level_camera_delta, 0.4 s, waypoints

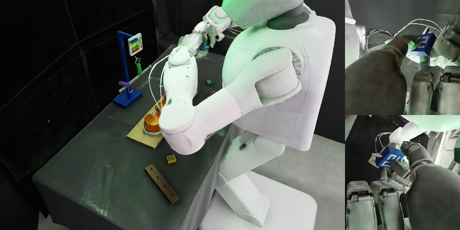R 129 556 1022, 13 33 -94, 98 -20 6, 45, tips -49 -69 200, -46 -124 200, -24 -79 95, -4 -82 90, 15 -87 80. L 132 556 1013, 50 61 62, -24 -59 77, 8, tips -41 87 192, -41 104 192, -25 78 98, -4 80 93, 15 85 83. Camera 870, -1 68 73, 100 2 0

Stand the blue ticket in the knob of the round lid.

R500470520502500500503t500500500i500500500r500500500 L500480500500501500492m500500500r500500500
